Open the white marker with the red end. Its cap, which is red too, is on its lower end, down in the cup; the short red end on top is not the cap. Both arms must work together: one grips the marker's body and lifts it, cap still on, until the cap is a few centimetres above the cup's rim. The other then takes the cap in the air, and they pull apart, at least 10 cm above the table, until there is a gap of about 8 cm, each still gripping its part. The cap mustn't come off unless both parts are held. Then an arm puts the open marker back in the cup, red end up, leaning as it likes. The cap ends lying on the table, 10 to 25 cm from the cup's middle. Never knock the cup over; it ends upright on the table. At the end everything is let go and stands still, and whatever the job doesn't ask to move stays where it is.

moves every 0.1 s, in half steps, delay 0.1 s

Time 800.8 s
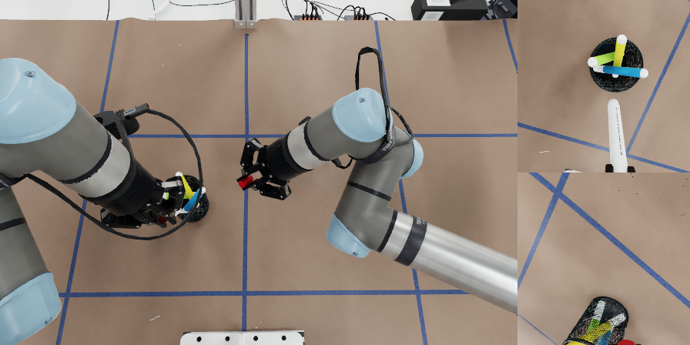C569 R496670310449586496558531425018 L464644284516597484591492540016

R547596528506498414490 L490596548483492517490
R545596528506498414490 L488598539490496508490
R539600522505498428490 L485598535496498504490
R533600517505498440490 L485600533
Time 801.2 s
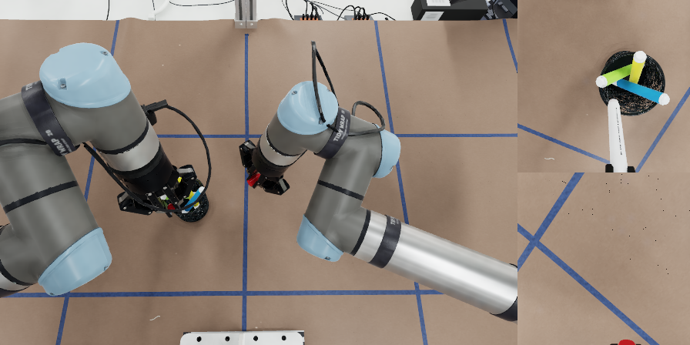C569 R501680314478598498565513425018 L463654289510597477590501544016

R522594509504498460490 L483598529
R514590503503498476490 L485596527
R506576500501500486490 L487586523
R502564498500500494490 L489576520
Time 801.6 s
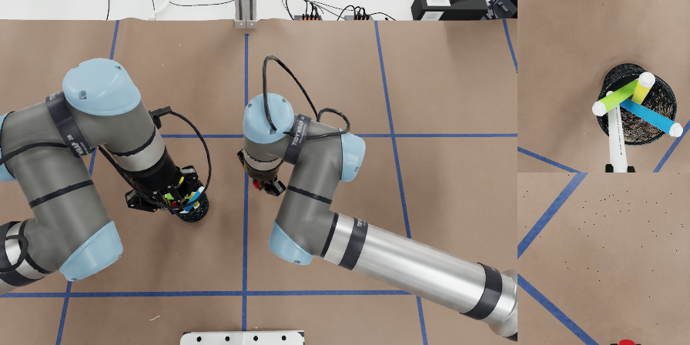C569 R504692316498600500567501426018 L461665293510597477590501544016

R500548496 L491560514
R500536496 L492546510
R500524496 L494530506
R498514496 L496518502
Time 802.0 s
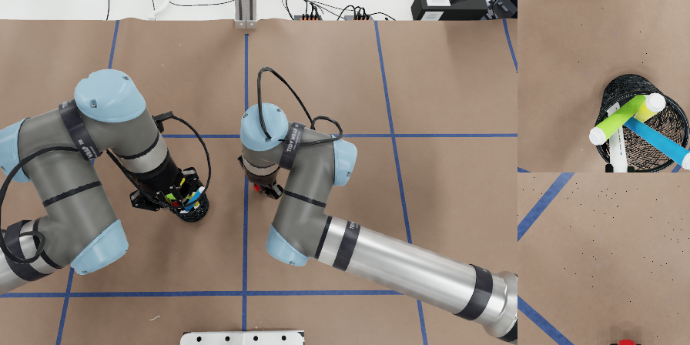C569 R504698316500600500567500426018 L459673295510597477590501544016

R498508496 L498512500
R498504494 L500508500
R498504494 L500506500
R498502494 L500504498
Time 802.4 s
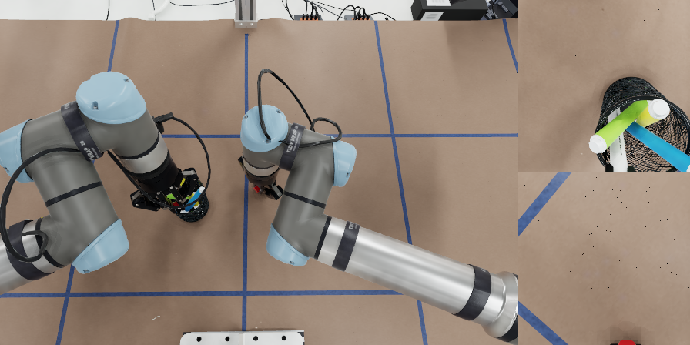C569 R504699316500600500567500426018 L459674295510597477590501544016

R498502496
hold
hold
hold
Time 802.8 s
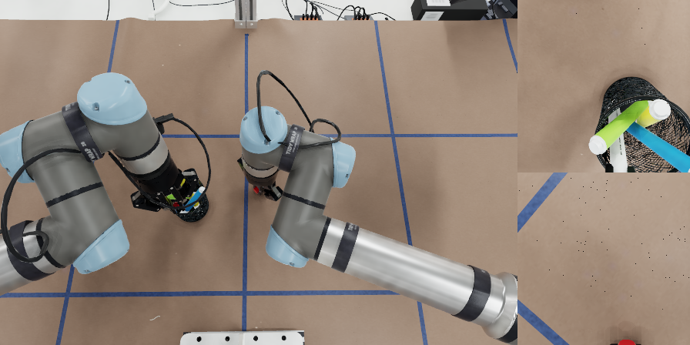C569 R504699315500600500567500426018 L459674295510597477590501544016

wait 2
R500500500500500500524 L500498502500500500518
R500500500500500500524 L500498502500500500518
R500498500500500500524 L500498502500500500518
R500498500500500500524 L500498502500500500518
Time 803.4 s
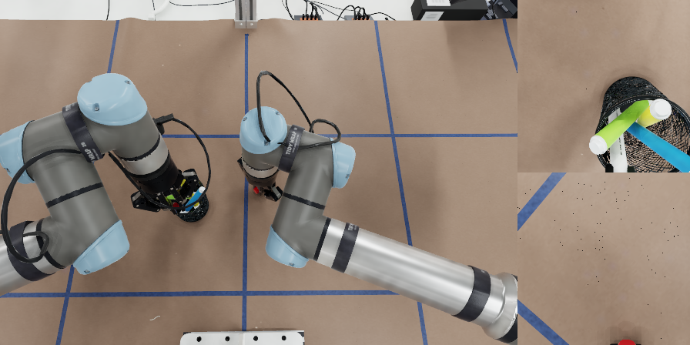C569 R504699315500600500567500426020 L459674295510597477590501544020

R500490500500500500522 L500490504500500500513
R500482500500500500507 L498482506
R500454500 L497454512
R500428502 L495428516
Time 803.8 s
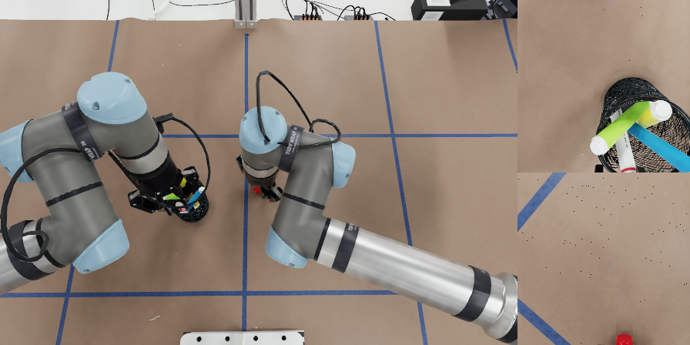C569 R504698315500600500567500426042 L459673296510597477590502544034

R502396504 L493398522
R504374504 L489378528
R504382504 L491384526
R504396504 L491398524
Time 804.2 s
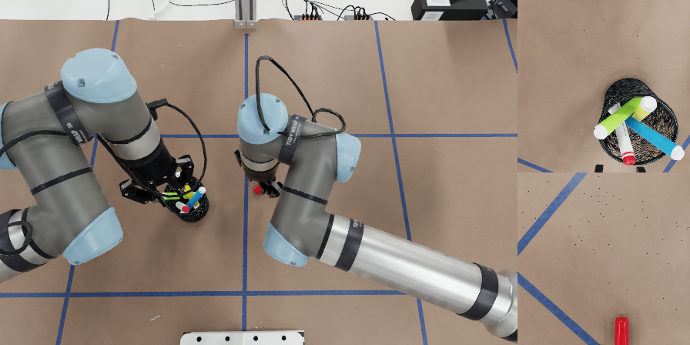C569 R504686315500600500567500426042 L458661298510597477590502544034

R504426504 L495428516
R502452502 L496454510
R502472502 L498474504
R502486502 L500486502
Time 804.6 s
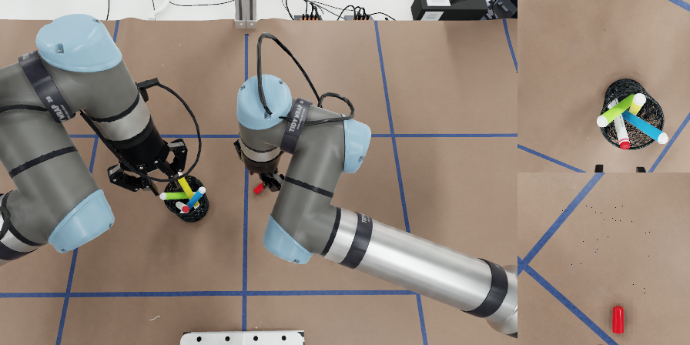C569 R504678315500600500567500426042 L457653300510597477590501544034

R502492504 L500494500
R502494504
R502496504
L502504500
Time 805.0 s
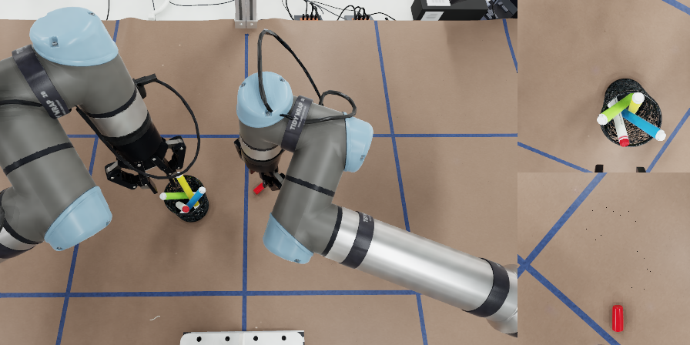C569 R504677315500600500567500426042 L457652300510597477590501544034

L502504500
L502504500
L500504500
L500504500
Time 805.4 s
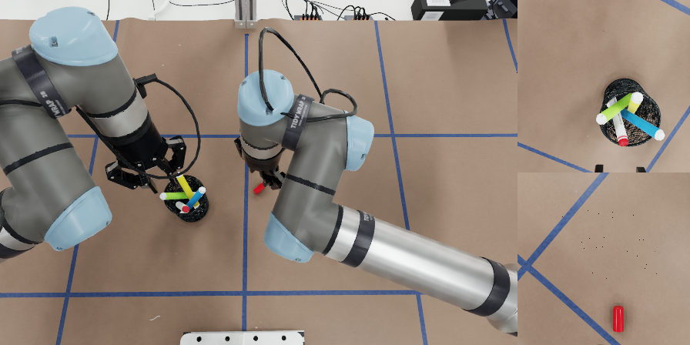C569 R504677315500600500567500426042 L457652301510597477590501544034

hold
hold
hold
hold
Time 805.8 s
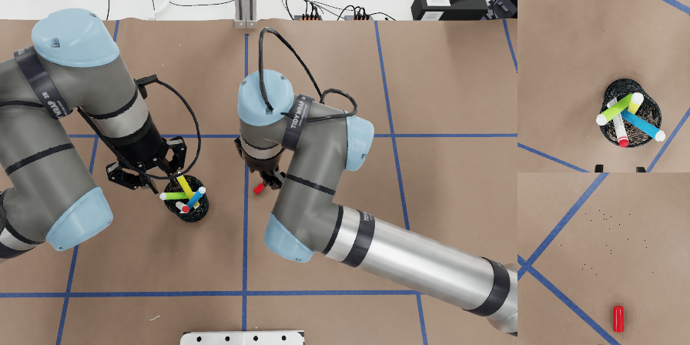C569 R504676315500600500567500426042 L457652301510597477590501544034

hold
hold
hold
hold
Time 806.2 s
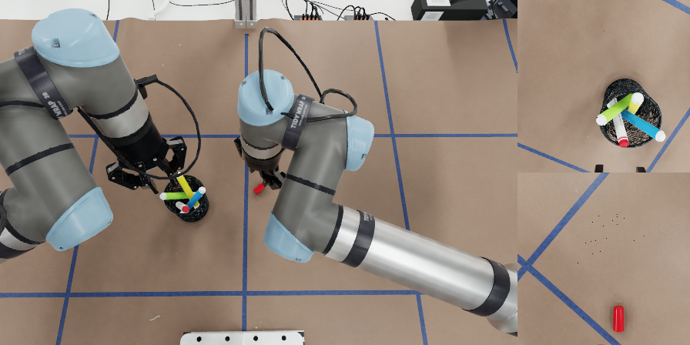C569 R504677315500600500567500426042 L457652301510597477590501544034

hold
hold
hold
hold
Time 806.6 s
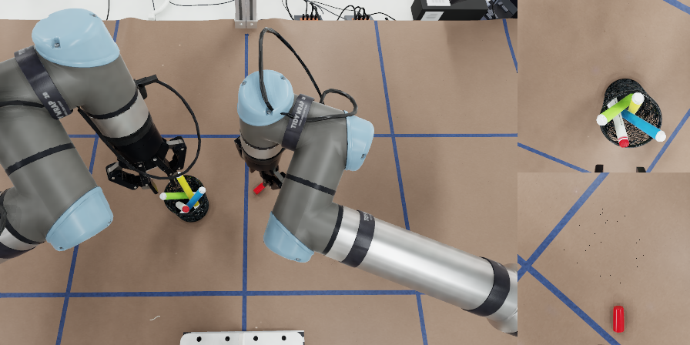C569 R504677315500600500567500426042 L457652301510597477590501544034

hold
hold
hold
hold
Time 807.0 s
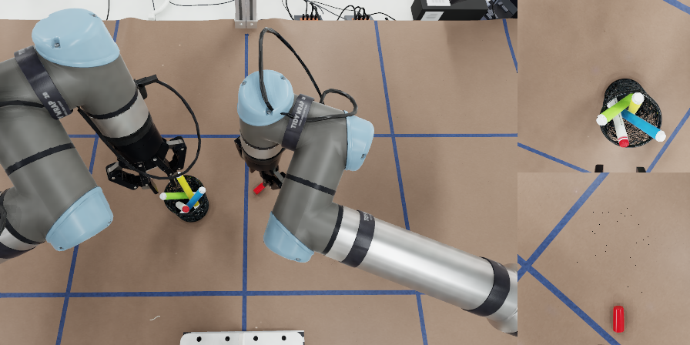C569 R504677315500600500567500426042 L457652301510597477590501544034

done
